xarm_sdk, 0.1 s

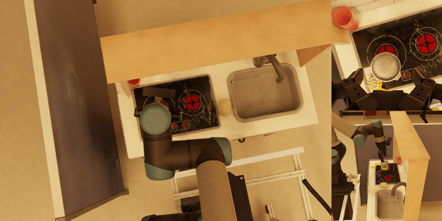R 378 89 167, 17 -5 -98, -27 -96 0, 85. Camera 212 96 1415, 14 -2 -99, -18 -98 0
arm.set_servo_cartesian([378.0, 88.6, 167.2, -180.0, -10.3, -15.5])
arm.set_gripper_position(849)

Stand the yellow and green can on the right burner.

arm.set_servo_cartesian([377.3, 91.0, 159.3, -180.0, -9.7, -14.9])
